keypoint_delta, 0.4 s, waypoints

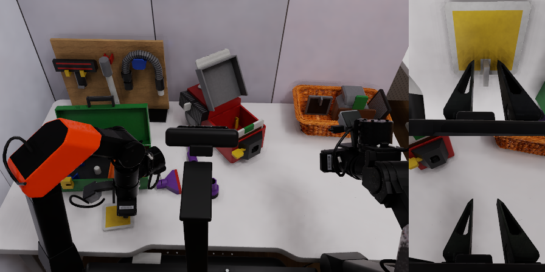R 306 647 579, -10 57 81, 99 -1 13, 27. L -208 836 544, -18 98 -2, -15 0 99, 26. Camera 859, 0 71 70, 100 0 0

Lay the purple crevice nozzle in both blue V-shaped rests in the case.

R500497501495501499504501500 L506471502498499503500499494
